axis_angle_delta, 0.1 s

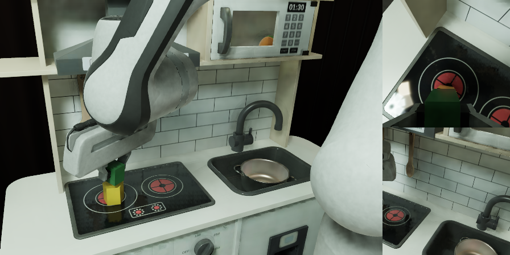R 357 243 76, 13 8 -99, 54 -84 0, 26. Camera -196 347 397, 83 -40 -39, -42 -91 4

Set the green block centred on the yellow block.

position: 0.1 0.2 -0.9; rotation: 0.85 -0.48 -0.20 0.3; gripper: 2.1
